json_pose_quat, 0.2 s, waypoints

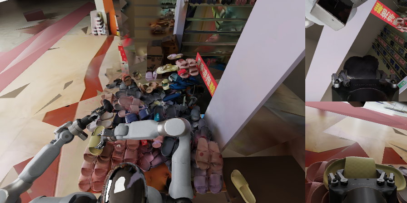R 408 299 354, 16 75 -64, 97 0 24, 77. L 476 164 654, 45 -82 34, 84 26 -48, 72. Camera -101 -65 1274, 70 -5 -71, -4 -100 3
{"right": {"position": [0.408, 0.299, 0.354], "rotation": [0.210, -0.605, -0.675, -0.367], "gripper": 0.077}, "left": {"position": [0.476, 0.164, 0.654], "rotation": [0.569, 0.151, 0.553, -0.589], "gripper": 0.072}}

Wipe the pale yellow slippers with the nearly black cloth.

{"right": {"position": [0.408, 0.299, 0.338], "rotation": [0.212, -0.605, -0.672, -0.371], "gripper": 0.050}, "left": {"position": [0.475, 0.170, 0.654], "rotation": [0.564, 0.153, 0.557, -0.590], "gripper": 0.046}}
